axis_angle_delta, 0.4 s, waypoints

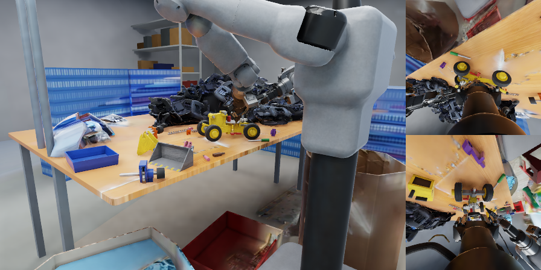R 445 -170 125, 51 70 -50, -79 61 4, 48. L 426 -80 85, 48 -50 -72, 50 83 -25, 0. Camera -249 853 295, 67 -71 -23, -73 -68 0

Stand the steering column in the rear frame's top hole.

right position: 0.0 0.0 -1.4; rotation: 0.35 0.84 -0.41 0.4; gripper: 0.5
left position: 0.0 0.0 0.0; gripper: 0.0
